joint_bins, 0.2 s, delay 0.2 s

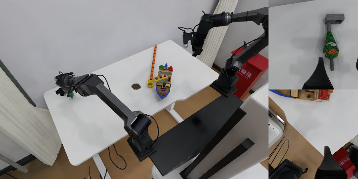R joints 27 71 -46 -14 65 -17, 208 -249 307, 14 -15 -98, 75 -63 20, 38. L joints 21 155 -122 -21 37 43, 565 452 68, 42 -7 -91, -17 -99 0, 60. Camera -257 508 932, 53 -37 -77, -57 -82 0

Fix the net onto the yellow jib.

128 128 128 128 128 128 75 128 128 128 128 128 128 123
